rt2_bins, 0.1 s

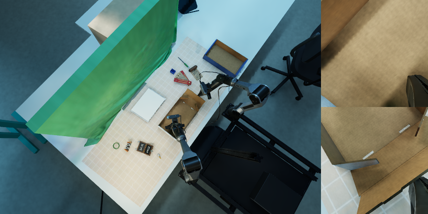R 291 -213 87, 21 57 -79, 82 -54 -17, 0. L 301 86 15, 13 -13 -98, -69 -72 0, 0. Camera 319 238 1218, 13 -16 -98, -78 -63 0

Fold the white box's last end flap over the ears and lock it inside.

0 129 123 126 127 129 126 255 128 128 128 128 128 128 255
